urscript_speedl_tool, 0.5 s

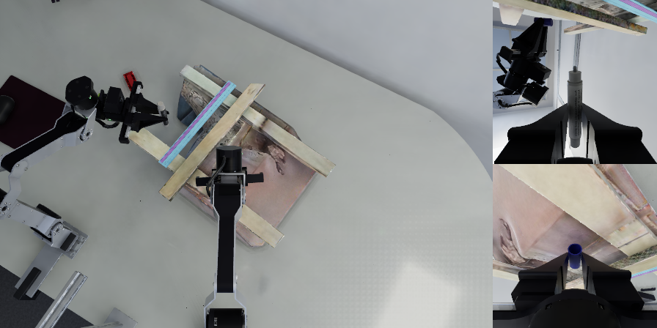R -49 1093 324, -3 88 48, -100 0 -6, 18. L -209 969 434, 99 1 -12, 12 8 99, 15. Camera 1290, -1 95 30, 100 1 0

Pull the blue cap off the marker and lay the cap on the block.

speedl(in_tool([0.014, 0.003, 0.027, 0.00, 0.00, 0.00]), a=5) # right
rq_move(149) # right
speedl(in_tool([-0.007, 0.039, -0.032, 0.06, 0.02, -0.29]), a=5) # left
rq_move(255) # left
